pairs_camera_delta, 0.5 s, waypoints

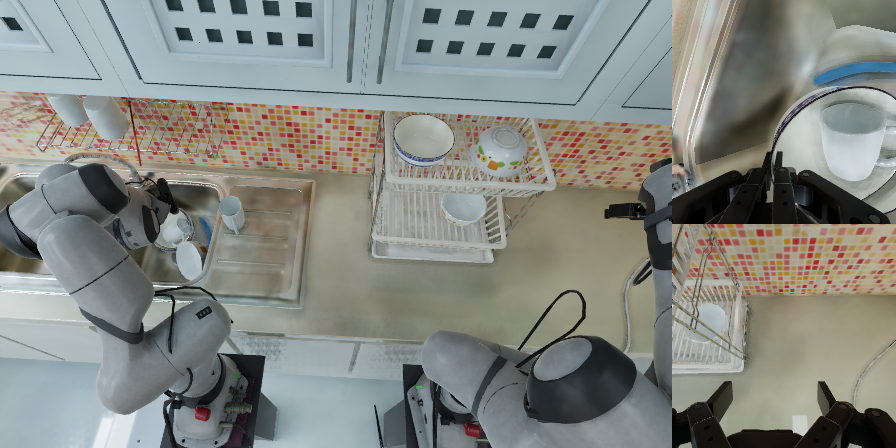R 658 -20 869, 1 5 100, 100 7 -1, 88. L -627 -52 1367, -12 5 99, 39 92 0, 7. Camera 1109, 2 -52 -85

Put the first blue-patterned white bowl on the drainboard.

L: position x=+0 y=-5 z=-34 rotation rx=-0.6 ry=+0.2 rz=+2.0 grip=-7
